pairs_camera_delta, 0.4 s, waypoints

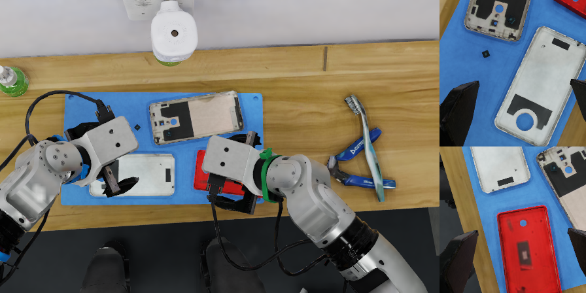R -1 37 801, -62 0 78, 25 -95 20, 79. L -151 14 806, 42 -7 90, 45 88 -14, 80. Camera 864, 6 -17 -98

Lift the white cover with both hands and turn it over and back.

R: position x=-80 y=+1 z=+21 rotation rx=+0.2 ry=-0.3 rz=-14.3 grip=+1 | L: position x=-35 y=+16 z=+1 rotation rx=-0.3 ry=+5.0 rz=+18.2 grip=+1
